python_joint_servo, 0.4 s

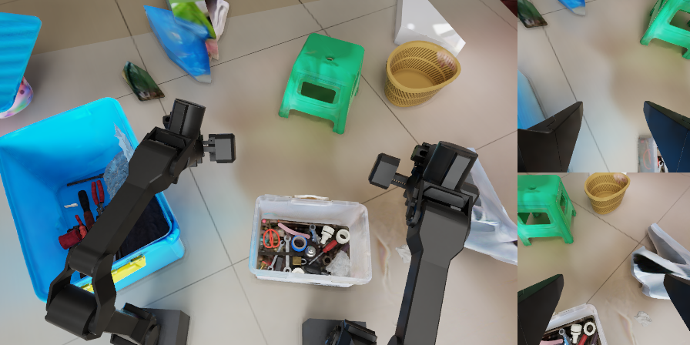R joints -19 70 74 -45 1 1, 333 -347 439, 71 -26 -65, -34 -94 0, 86. L joints -18 90 84 -45 -9 -19, 407 125 384, 64 -5 -76, 3 -100 9, 54. Camera -29 -34 1071, 48 2 -88, 6 -100 1
right.servo_j([-0.329, 1.228, 1.297, -0.781, 0.022, 0.014])
right.gripper.move(0.086)
left.servo_j([-0.316, 1.565, 1.466, -0.784, -0.149, -0.326])
left.gripper.move(0.054)

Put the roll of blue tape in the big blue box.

right.servo_j([-0.657, 1.232, 1.303, -0.783, 0.018, 0.011])
left.servo_j([-0.583, 1.883, 1.631, -0.869, -0.239, -0.732])
